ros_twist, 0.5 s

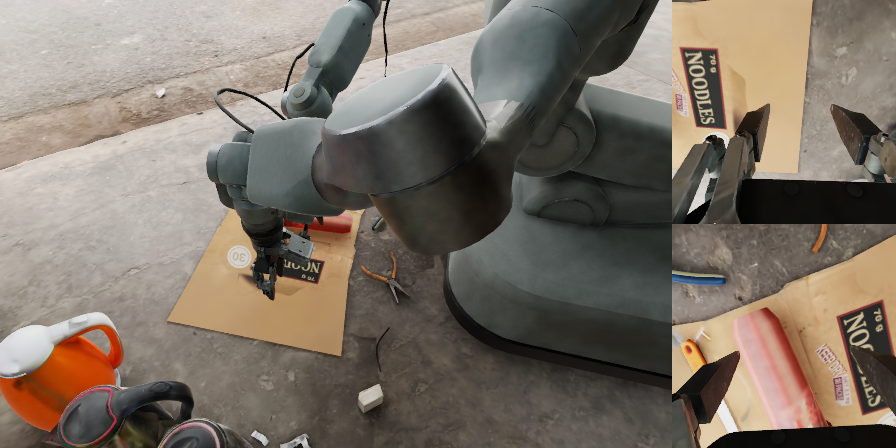R 347 39 109, -17 9 -98, 27 96 4, 97. L 380 342 198, -1 0 -100, -6 100 0, 55. Camera 149 762 869, 17 -66 -73, -97 -24 -1

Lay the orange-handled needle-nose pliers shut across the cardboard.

right_twist: {linear: {x: -0.106, y: 0.048, z: -0.005}, angular: {x: 0.06, y: 0.11, z: -0.44}}
right_gripper: {position: 0.098}
left_twist: {linear: {x: 0.000, y: 0.000, z: 0.000}, angular: {x: 0.00, y: 0.00, z: 0.00}}
left_gripper: {position: 0.057}
